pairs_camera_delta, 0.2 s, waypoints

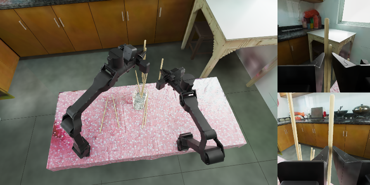R 135 -126 832, -57 -68 47, 82 -47 32, 5. L 22 -202 721, 67 -60 43, 74 57 -36, 10. Camera 989, -1 -47 -88

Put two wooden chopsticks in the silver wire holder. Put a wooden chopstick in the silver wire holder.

R: position x=+0 y=+0 z=+0 rotation rx=+0.0 ry=-0.1 rz=-0.1 grip=-4 | L: position x=+1 y=+16 z=+24 rotation rx=+0.2 ry=-0.1 rz=+0.3
